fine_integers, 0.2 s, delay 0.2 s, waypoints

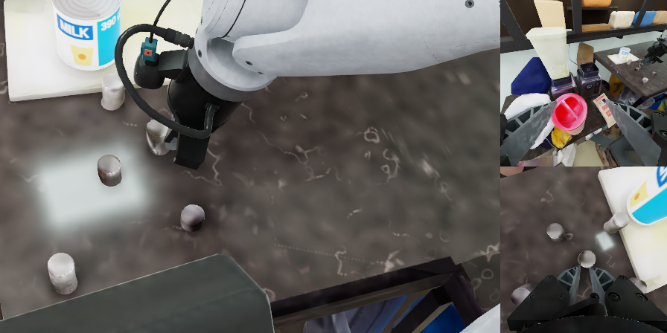R 441 -186 20, 23 19 -95, 87 -48 11, 13. L 255 393 204, 75 -33 -58, -40 -91 0, 83. Camera -3 6 692, 47 -32 -82, -38 -92 13
44130,-18590,2049,-26220,-15728,-4631,1275,25490,39319,20388,25778,-5447,13336,8260

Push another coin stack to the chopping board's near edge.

44798,-17189,2044,-26604,-15203,-4653,1193,25490,39319,20388,25778,-5447,13336,8260
